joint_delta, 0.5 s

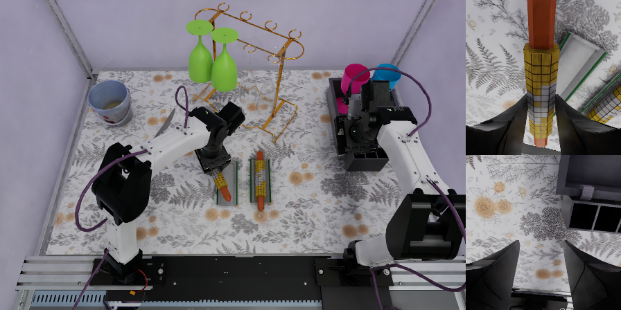R joints -1 83 69 -53 -4 -6, 305 -303 150, 41 6 -91, 10 -99 -2, 50. L joints -40 108 87 -63 -12 -65, 282 76 79, 22 11 -97, 43 -90 -1, 30. Camera -173 11 945, 50 1 -86, 1 -100 -1

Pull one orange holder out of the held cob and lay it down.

R619366358634474547499 L533495541430488375485
